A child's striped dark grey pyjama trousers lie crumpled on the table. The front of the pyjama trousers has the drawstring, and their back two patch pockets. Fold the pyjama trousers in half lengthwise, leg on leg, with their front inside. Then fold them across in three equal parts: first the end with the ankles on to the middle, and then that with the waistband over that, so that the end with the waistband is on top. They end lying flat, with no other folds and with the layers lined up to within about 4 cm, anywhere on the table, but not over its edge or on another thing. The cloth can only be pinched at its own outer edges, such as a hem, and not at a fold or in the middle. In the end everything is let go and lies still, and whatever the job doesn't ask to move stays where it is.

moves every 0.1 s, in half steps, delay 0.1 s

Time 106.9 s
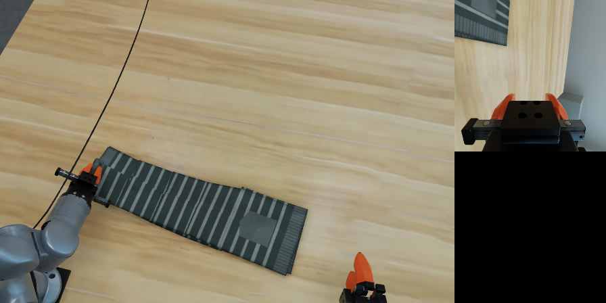C567 R560691274513553584491585448045 L424715331501557582413460529012

L591426474509514517490
L592434470509512515490
L590442469507508519490
L590442467508506523490
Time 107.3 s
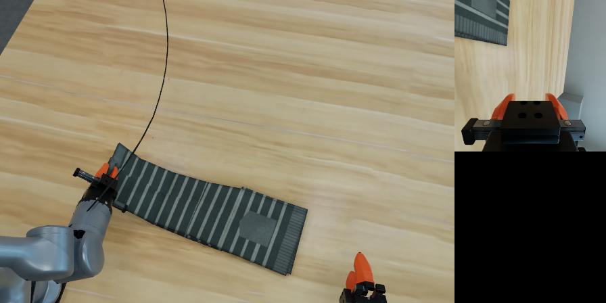C567 R560691274513553584491585448045 L438702326498552585421447531012

L567464475507506515490
L544484484503504508490
L527492489503502506490
L527492489503502506490
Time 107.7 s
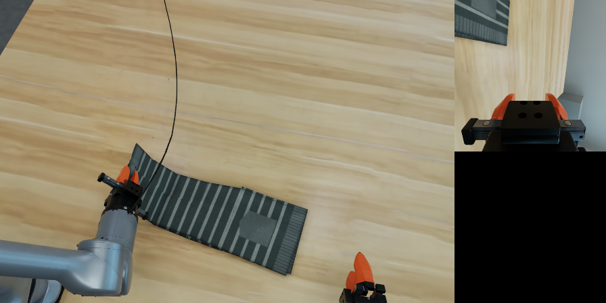C567 R560691274513553584491585448045 L450695321495549587428438530012

L526492487501502508490
L529490489503502508490
L529490489503502506490
L519494493
